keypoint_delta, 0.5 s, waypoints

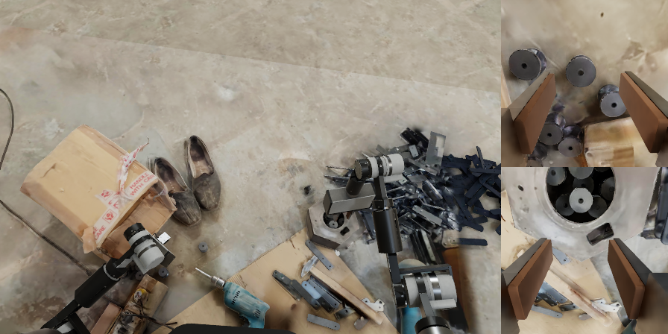R 312 1268 464, 2 100 -10, 98 0 18, 37. L -282 1360 367, 7 100 7, 76 0 -65, 42. Camera 1445, 1 89 45, 100 -1 0

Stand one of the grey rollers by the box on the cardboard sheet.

R500500500496500499504500501 L488520496508498509508498509
